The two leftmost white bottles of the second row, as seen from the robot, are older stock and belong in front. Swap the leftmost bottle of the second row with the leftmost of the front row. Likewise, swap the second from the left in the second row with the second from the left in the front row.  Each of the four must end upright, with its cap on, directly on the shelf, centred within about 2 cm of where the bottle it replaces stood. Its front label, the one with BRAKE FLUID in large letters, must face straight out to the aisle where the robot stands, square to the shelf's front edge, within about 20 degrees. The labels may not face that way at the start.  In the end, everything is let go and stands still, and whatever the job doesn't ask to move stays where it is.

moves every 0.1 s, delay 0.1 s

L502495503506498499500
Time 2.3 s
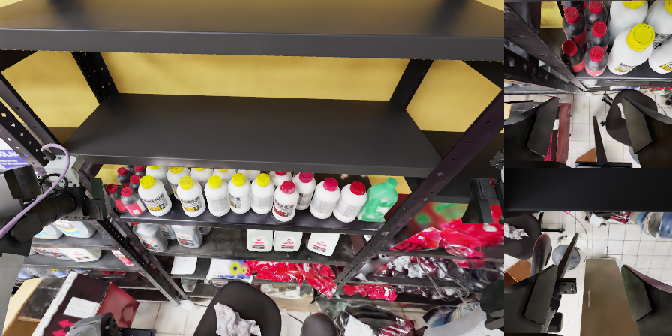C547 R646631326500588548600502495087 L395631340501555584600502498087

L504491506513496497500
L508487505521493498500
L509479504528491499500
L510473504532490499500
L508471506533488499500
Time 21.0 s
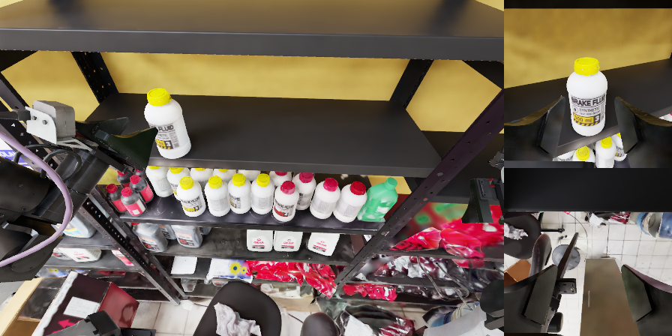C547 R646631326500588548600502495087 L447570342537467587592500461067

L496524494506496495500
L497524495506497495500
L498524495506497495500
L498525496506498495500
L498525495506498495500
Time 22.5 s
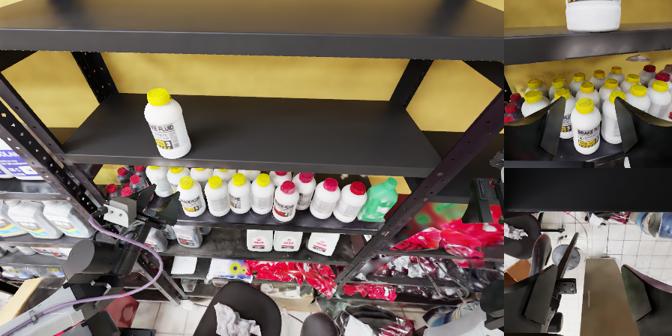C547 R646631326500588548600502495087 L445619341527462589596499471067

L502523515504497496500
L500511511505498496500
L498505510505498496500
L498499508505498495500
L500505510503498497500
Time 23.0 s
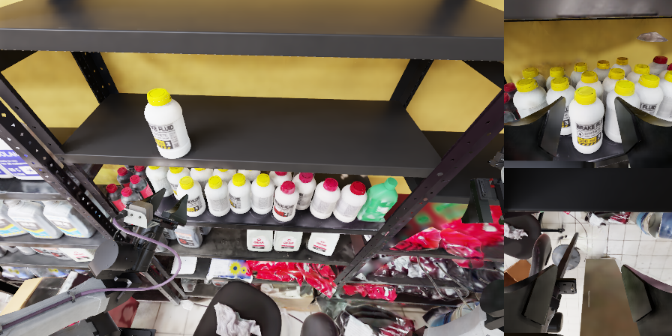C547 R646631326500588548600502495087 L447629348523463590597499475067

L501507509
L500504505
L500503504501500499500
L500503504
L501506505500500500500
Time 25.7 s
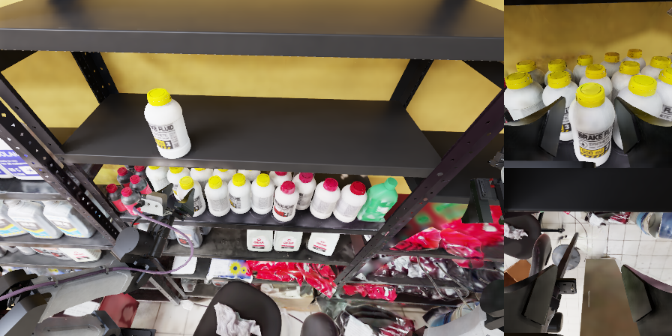C547 R646631326500588548600502495087 L448637360521466592598501478067

L506489515503502497500
L505490511504501497500
L505492508503501497500
L504495507503501497500
L503495506502501498500
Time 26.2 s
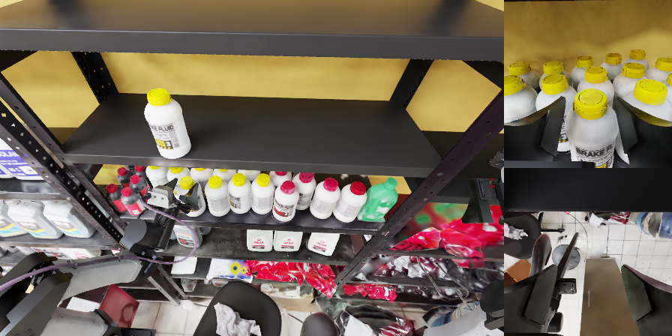C547 R646631326500588548600502495087 L450639365522466591597501477067

L502495505502500498500
L503496505
L503497505
L502496504
L501495503
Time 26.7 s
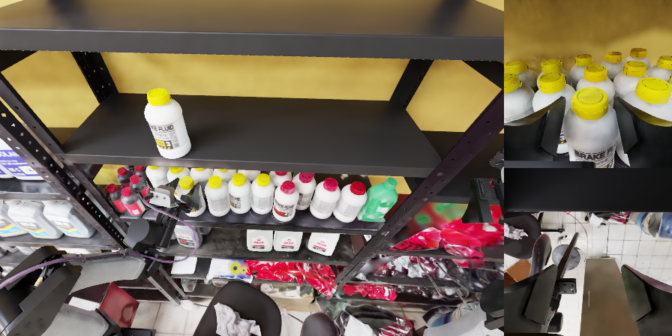C547 R646631326500588548600502495087 L450640366522465591597501477067

L501494502
L501494502
L501494502
L501495502
L500497501
hold
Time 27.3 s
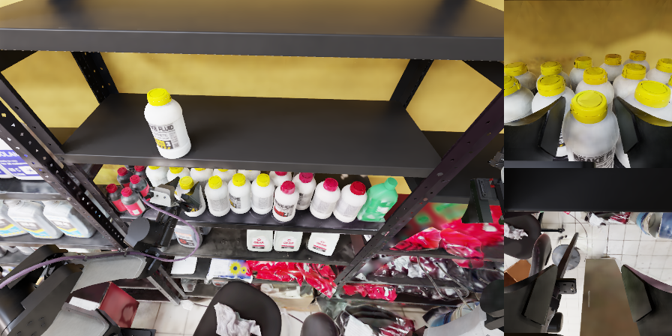C547 R646631326500588548600502495087 L450639367521464591597500477067

hold
hold
L499499500500500500460
L499499501500500500460
L499501501499500501460
L499504501498500501460
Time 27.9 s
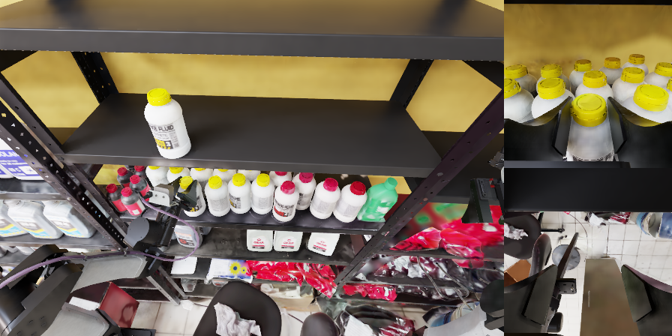C547 R646631326500588548600502495087 L450638367521462590597499477047

L500503501498500501460
L500503501499500502460
L500503501
L500503501
L500496500
L500489500
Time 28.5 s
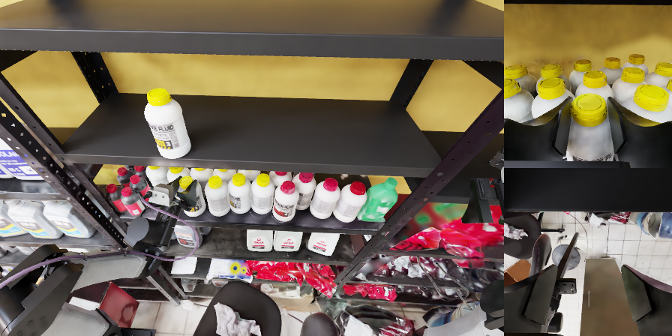C547 R646631326500588548600502495087 L450638367521463590597499477047

L500489500
L499490499
L498490498
L497490498
L497490498
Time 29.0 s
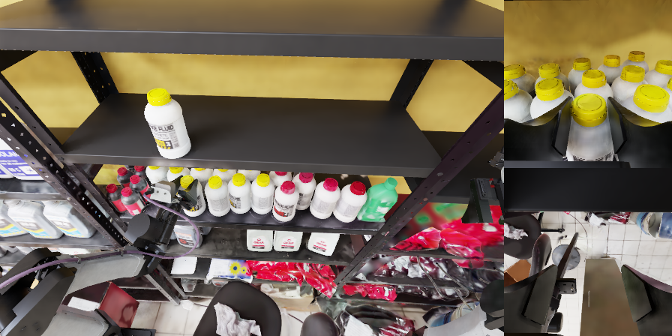C547 R646631326500588548600502495087 L451638368523466591597501476047

L498490497
L498490498502499498490
L497490498502499498490
L498490498503499498490
L498490498503499498490
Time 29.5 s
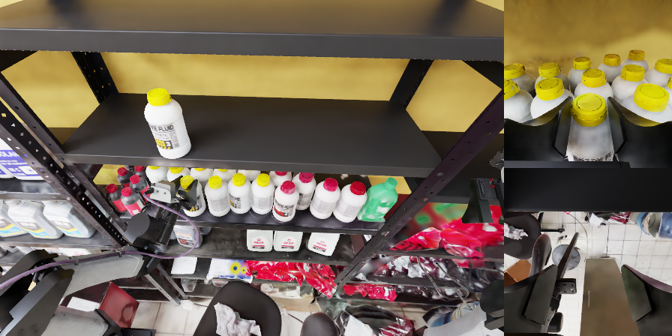C547 R646631326500588548600502495087 L451638367523467592597501476047

L498490498503499498490
L499490498503499498490
L499490498503499498490
L499490498503499498490
L499491498503500498490
L500491498503500498490
L500491498503500498490
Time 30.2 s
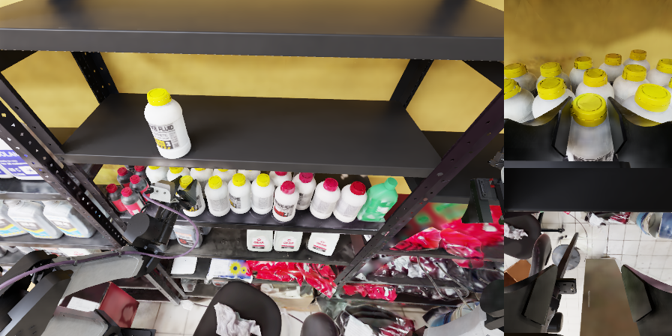C547 R646631326500588548600502495087 L450638367522468592597501477047

L500491498503500498490
L500491499503501498490
L501491499503501498490
L501492498503501498490
L502492498503501498490
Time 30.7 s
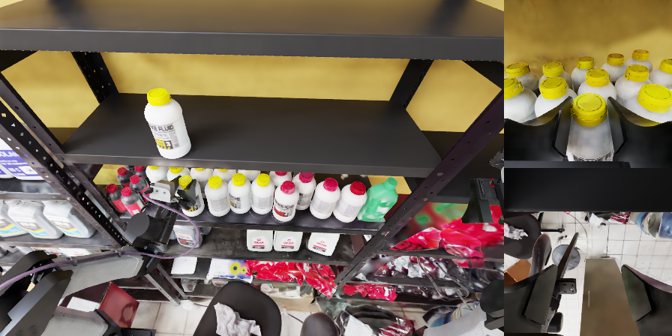C547 R646631326500588548600502495087 L450638368521467592598501479047

L501492499503501498490
L500492499503501498490
L500492499503501498490
L501492499503501498490
L502494499502501499490
L502496499
L502498500
L501498500
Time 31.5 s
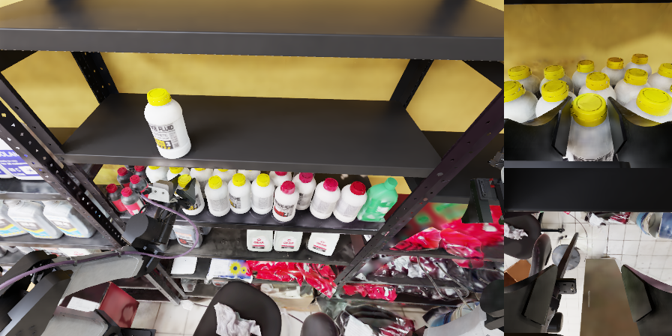C547 R646631326500588548600502495087 L449636367520465592598500479047

L501498500
L501498500
L502499500
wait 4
L498500493
L496500486499499501490
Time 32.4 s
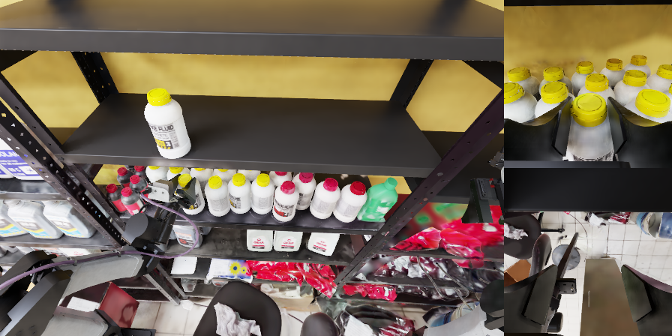C547 R646631326500588548600502495087 L450634367520464591598500478047

L495499474498498502490
L496506465495498503490
L497517462492497505490
L497527465489497507490
L498531469488496509490
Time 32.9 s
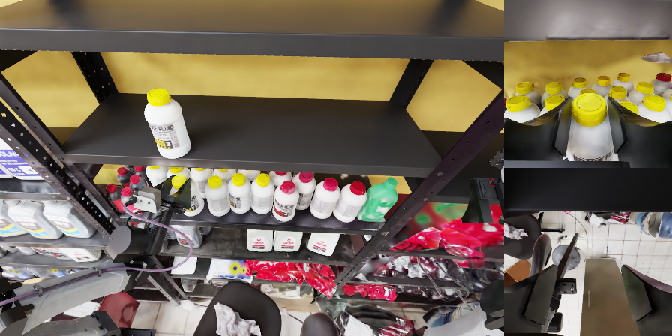C547 R646631326500588548600502495087 L451622353521456587597496475047

L500531470488496511490
L503526472488496512490
L506522474488497512490
L510512479489498513490
L515501483489499514490
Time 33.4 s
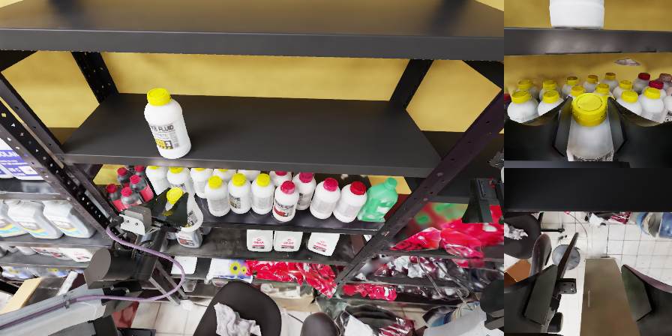C547 R646631326500588548600502495087 L453617337524458588596496472047

L520482492491500513490
L523467496493500511490
L523462501494500511490
L526466503493500513490
L532474507492501516490
